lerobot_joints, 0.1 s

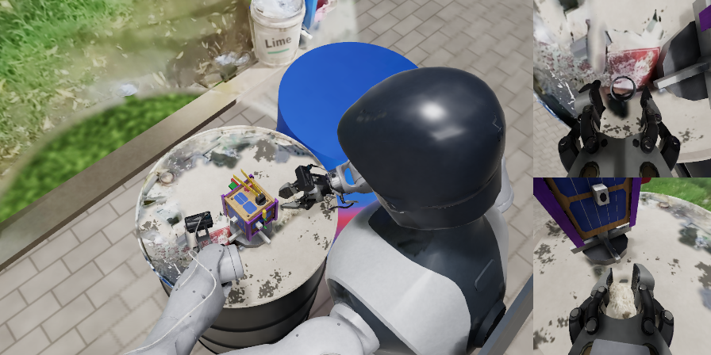R joints -29 -25 -9 -113 -34 4 -10, 378 -79 49, 53 78 -34, 82 -57 -1, 33. L joints 1 -36 23 -115 0 34 -27, 411 165 25, 45 -23 -86, -46 -89 0, 65. Camera -13 398 1192, 36 -37 -86, -72 -70 0
{"right_j1.pos": -29.3, "right_j2.pos": -25.3, "right_j3.pos": -9.1, "right_j4.pos": -112.7, "right_j5.pos": -34.0, "right_j6.pos": 4.1, "right_j7.pos": -10.5, "right_grip.pos": 28, "left_j1.pos": 0.6, "left_j2.pos": -35.7, "left_j3.pos": 23.4, "left_j4.pos": -115.3, "left_j5.pos": 0.0, "left_j6.pos": 33.9, "left_j7.pos": -27.0, "left_grip.pos": 54}

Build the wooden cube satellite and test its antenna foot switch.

{"right_j1.pos": -29.3, "right_j2.pos": -25.3, "right_j3.pos": -9.1, "right_j4.pos": -112.7, "right_j5.pos": -34.0, "right_j6.pos": 4.1, "right_j7.pos": -10.4, "right_grip.pos": 28, "left_j1.pos": 1.4, "left_j2.pos": -36.6, "left_j3.pos": 23.6, "left_j4.pos": -114.1, "left_j5.pos": 0.1, "left_j6.pos": 33.5, "left_j7.pos": -26.2, "left_grip.pos": 54}
